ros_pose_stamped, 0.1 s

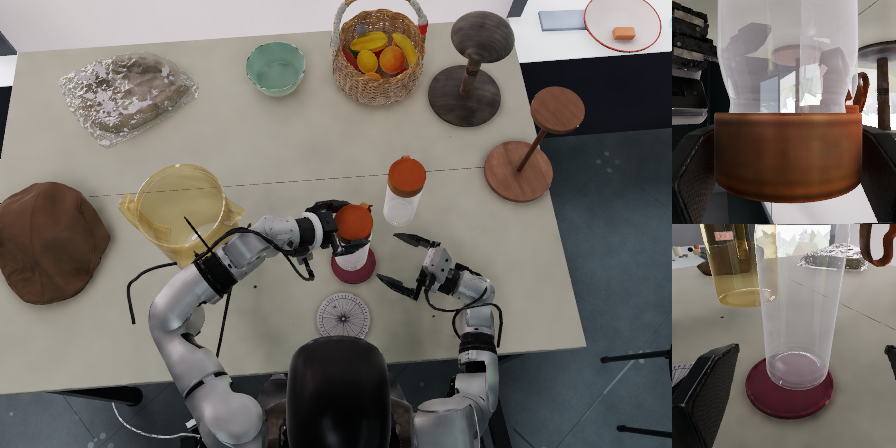R 316 -102 84, 43 90 0, 90 -43 -1, 83. L 346 -35 179, 30 -81 -50, 93 36 -2, 68. Camera -3 -5 1077, 36 1 -93, -2 -100 -1
right_pose: {position: {x: 0.3160, y: -0.1016, z: 0.0844}, orientation: {x: -0.601, y: -0.373, z: -0.597, w: 0.379}}
right_gripper: {position: 0.0828}
left_pose: {position: {x: 0.3460, y: -0.0353, z: 0.1793}, orientation: {x: 0.484, y: 0.719, z: -0.291, w: 0.406}}
left_gripper: {position: 0.0683}

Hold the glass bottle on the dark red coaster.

right_pose: {position: {x: 0.3145, y: -0.1008, z: 0.0819}, orientation: {x: -0.600, y: -0.373, z: -0.597, w: 0.380}}
left_pose: {position: {x: 0.3453, y: -0.0384, z: 0.1811}, orientation: {x: 0.492, y: 0.706, z: -0.298, w: 0.413}}
left_gripper: {position: 0.0280}
